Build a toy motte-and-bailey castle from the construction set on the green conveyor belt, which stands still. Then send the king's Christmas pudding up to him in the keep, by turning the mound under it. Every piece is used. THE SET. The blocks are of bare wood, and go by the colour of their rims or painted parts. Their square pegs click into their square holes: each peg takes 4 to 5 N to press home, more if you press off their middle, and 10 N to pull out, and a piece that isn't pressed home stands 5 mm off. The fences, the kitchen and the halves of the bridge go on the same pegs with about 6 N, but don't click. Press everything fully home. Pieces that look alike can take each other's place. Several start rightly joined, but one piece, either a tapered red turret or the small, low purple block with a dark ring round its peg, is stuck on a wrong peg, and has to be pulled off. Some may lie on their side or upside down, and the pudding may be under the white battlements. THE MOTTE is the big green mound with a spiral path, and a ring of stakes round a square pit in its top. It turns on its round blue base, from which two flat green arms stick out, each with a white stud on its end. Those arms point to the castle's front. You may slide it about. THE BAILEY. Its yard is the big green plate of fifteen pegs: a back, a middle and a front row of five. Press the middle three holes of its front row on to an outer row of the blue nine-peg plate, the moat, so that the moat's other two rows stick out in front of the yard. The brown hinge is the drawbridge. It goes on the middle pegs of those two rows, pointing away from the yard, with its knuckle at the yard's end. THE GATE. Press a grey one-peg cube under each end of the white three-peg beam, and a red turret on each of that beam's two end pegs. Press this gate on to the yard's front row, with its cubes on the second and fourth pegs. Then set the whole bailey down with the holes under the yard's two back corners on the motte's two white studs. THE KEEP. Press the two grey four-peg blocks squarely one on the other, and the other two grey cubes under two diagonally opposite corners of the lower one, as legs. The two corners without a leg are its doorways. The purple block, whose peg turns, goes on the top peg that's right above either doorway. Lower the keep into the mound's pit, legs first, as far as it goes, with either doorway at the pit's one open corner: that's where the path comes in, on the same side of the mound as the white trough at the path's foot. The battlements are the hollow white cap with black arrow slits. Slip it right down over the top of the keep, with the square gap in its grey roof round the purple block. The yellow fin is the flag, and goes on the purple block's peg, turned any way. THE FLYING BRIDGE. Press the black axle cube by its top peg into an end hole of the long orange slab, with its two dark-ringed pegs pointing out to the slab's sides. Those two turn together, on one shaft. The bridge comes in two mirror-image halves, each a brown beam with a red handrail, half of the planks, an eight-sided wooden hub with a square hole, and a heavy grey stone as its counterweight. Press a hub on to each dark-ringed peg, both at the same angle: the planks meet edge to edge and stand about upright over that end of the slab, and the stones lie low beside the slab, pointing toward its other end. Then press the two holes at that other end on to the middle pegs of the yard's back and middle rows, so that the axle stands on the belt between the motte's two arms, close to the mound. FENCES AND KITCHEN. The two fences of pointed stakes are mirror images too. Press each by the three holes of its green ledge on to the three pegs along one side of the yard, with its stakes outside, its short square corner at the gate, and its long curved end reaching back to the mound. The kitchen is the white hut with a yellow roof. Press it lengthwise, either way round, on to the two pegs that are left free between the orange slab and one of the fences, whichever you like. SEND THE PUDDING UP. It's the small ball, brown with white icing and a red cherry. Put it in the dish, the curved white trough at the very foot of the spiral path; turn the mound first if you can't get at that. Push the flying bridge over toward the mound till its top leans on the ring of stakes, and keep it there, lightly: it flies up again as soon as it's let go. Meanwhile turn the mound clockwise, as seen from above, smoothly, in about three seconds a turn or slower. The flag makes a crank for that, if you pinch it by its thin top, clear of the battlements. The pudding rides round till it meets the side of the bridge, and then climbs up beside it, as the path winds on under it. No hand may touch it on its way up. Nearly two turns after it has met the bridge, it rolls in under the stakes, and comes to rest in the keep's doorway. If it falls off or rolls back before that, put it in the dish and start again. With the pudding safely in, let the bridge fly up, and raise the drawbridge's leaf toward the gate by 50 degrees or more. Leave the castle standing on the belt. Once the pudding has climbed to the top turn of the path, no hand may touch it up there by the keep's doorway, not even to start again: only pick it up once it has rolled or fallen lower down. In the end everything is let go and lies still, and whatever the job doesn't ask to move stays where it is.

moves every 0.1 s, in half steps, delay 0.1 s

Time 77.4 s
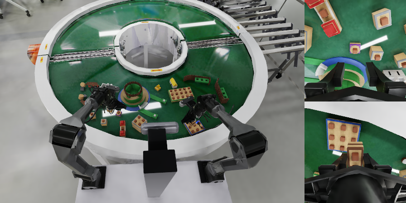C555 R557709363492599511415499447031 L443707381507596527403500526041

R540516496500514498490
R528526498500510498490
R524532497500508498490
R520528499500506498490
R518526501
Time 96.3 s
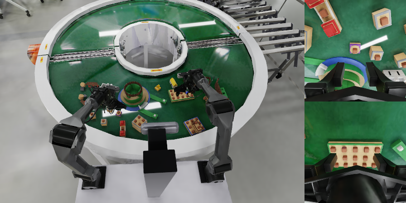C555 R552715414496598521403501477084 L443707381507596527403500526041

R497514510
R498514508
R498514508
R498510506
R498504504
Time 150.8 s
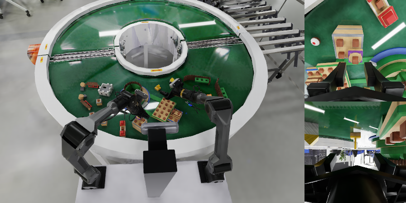C555 R520713428430537561435502424084 L478705371516596522418500557035

L496498496
L498502498
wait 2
L498504498
L498504498
L498504498
L498504498
L498504498
hold
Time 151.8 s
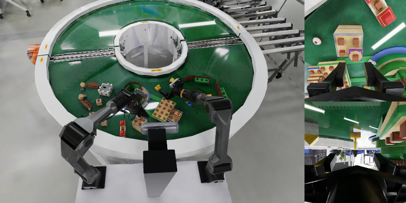C555 R520713428430537561435502424084 L478703371516596521418500557035

hold
hold
L495478488506500496540
L492456471515500491540
L485474453523500485535
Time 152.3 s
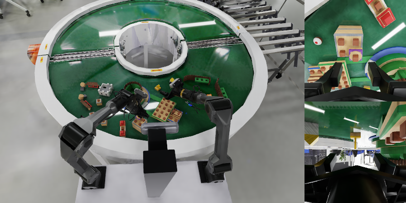C555 R520713428430537561435502424084 L477701370516596523418500557059

L485502449527502482516
L488524457525502483506
L497532480519502487500
L506534496515502491500
L510532507510500495500
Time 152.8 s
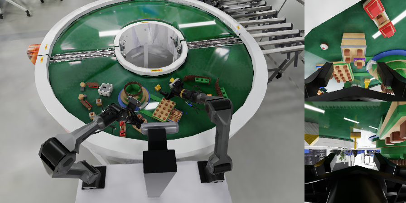C555 R520713428430537561435502424084 L474703361526590536419500558085

L510528507508500494500
L510526507508500496500
L508526506506502496500
L508526506506502496500
L508526506506502498500
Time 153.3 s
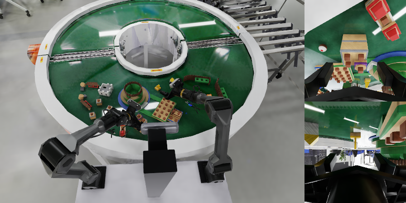C555 R520713428430537561435502424084 L475706361527588539418500558085

L508528506
L508522504
L506516504
L506512504
L506512504
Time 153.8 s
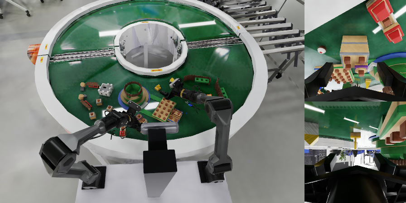C555 R520713428430537561435502424084 L475708361528587540419500558085

L506512504
L506512504
L504510504
L502506502
hold
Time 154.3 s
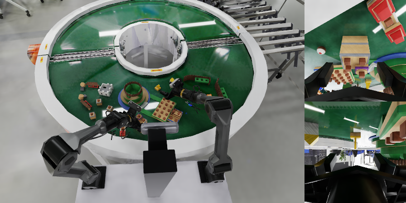C555 R520713428430537561435502424084 L475710361528587540419500558085

hold
hold
L508518508
L511532515
L515536517
L509524513
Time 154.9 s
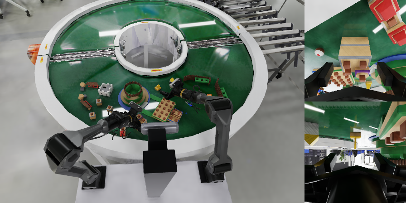C555 R520713428430537561435502424084 L477714363528587540419499558085

L509518511
L507516510
L507516510
L508514508
L506512508
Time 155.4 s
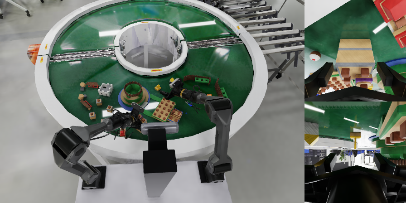C555 R520713428430537561435502424084 L478718365528587540419499558085

L506510508
L506510508
L506506506
L504500504
L502496502
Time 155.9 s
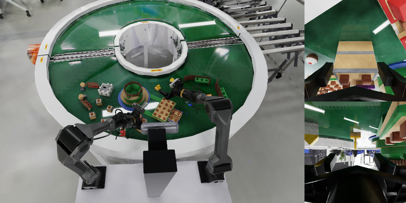C555 R520713428430537561435502424084 L479721366528587540419499558085

L502494502
L502494502
L502494502
L502494502
L502494502
L502494500
L502494500
L502494502
L500494502
L500494502
L500494502
L500494502502500498460
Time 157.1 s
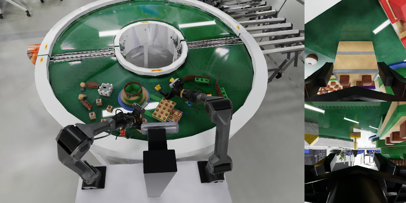C555 R520713428430537561435502424084 L479721366528587540419499558085

L500494502502500498460
L500496502502500498460
L500496500502500498460
L500494500502500498460
L500496502502500498460
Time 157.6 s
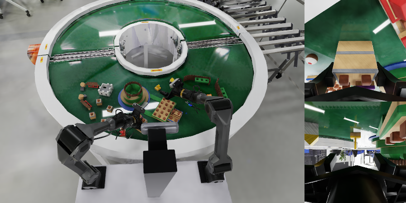C555 R520713428430537561435502424084 L479721366528587540419499558063

L500496500
L500496500
L500496500
L500496500
L500496502
L500496500
L500496500
L500496500
L500496500
L500496500
L500496502
L500496502
hold
L500450502502500496490
L502404502504500494490
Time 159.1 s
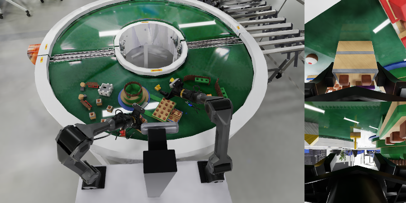C555 R520713428430537561435502424084 L479721366529587540419499559063

L483378517508492492490
L464372534513482489490
L441404543510474493490
L431432546506470494490
L427450548504470496490
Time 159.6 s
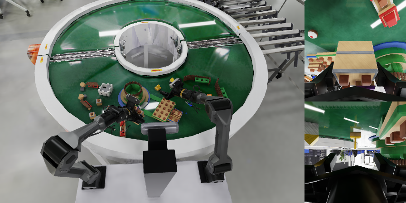C555 R520713428430537561435502424084 L473702370529583547414500552063

L452464535504480498490
L450470535502478498490
L440470537502474498490
L425468544502470498490
L417470543504468498490
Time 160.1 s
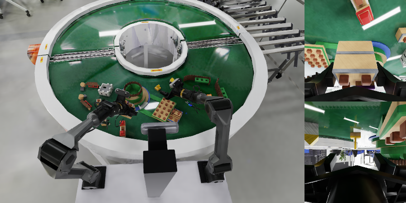C555 R520713428430537561435502424084 L459698376519584551406501534063

L416472539504468500490
L416476537502468500490
L414478533502468500490
L412482529502466500490
L412486527500468500490
